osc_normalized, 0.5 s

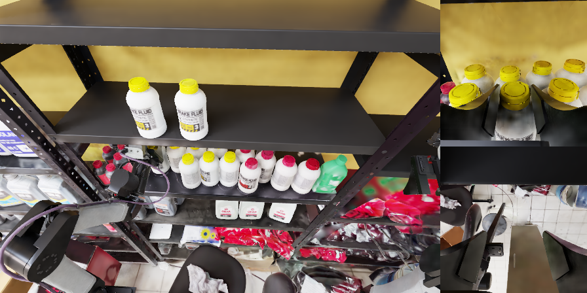R 275 -563 195, 46 1 -89, 1 -100 -1, 87. L 457 289 158, 94 -6 34, -6 -100 -1, 47. Camera -49 9 703, 68 3 -74, 5 -100 0

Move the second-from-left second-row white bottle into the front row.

[0.000, 0.000, 0.000, 0.000, 0.000, 0.000, -1.00, -0.267, -0.079, 0.017, 0.009, 0.006, -0.035, 0.92]
